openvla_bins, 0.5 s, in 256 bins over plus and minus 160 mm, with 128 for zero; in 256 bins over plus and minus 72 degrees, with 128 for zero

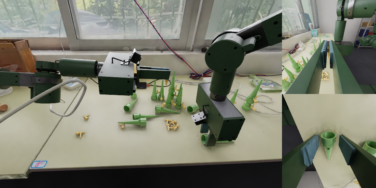R 210 132 422, 11 82 56, 1 -56 83, 42. L 60 -53 348, 99 5 9, 5 56 -83, 6. Base. Head 0 35. Camera 377, -1 -83 -56

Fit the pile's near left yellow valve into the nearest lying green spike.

128 138 134 128 128 128 0 128 128 128 128 128 128 8 128 128 128 128 128
